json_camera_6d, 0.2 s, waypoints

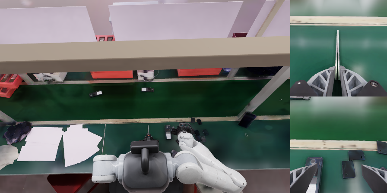R 256 243 1326, -1 -19 98, 100 -4 0, 71. L 27 323 1396, 1 -24 97, 100 -3 -1, 6. Camera 1354, -2 -55 -84
{"right": {"position": [0.256, 0.243, 1.326], "rotation": [-0.038, -0.980, -0.193, 0.999, -0.040, 0.004], "gripper": 0.071}, "left": {"position": [0.027, 0.323, 1.396], "rotation": [-0.034, -0.971, -0.237, 0.999, -0.032, -0.014], "gripper": 0.006}}

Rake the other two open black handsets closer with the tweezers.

{"right": {"position": [0.256, 0.243, 1.327], "rotation": [-0.036, -0.981, -0.191, 0.999, -0.037, 0.000], "gripper": 0.072}, "left": {"position": [0.015, 0.305, 1.380], "rotation": [0.094, -0.969, -0.230, 0.996, 0.093, 0.017], "gripper": 0.000}}
